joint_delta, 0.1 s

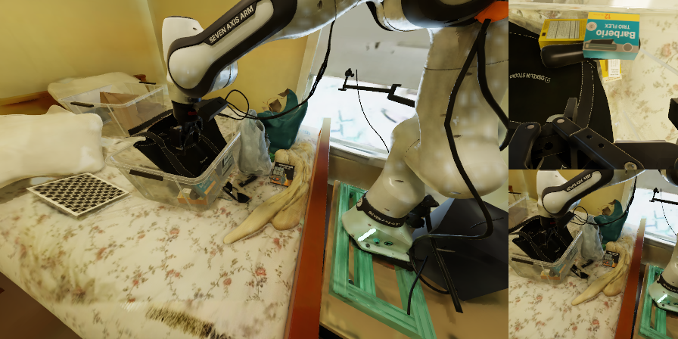R joints 15 23 -3 -103 4 131 -4, 658 140 282, 10 5 -99, -23 97 3, 88. Camera 260 490 596, 30 -72 -63, -90 -44 7

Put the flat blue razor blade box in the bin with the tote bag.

R498492492547481422509501
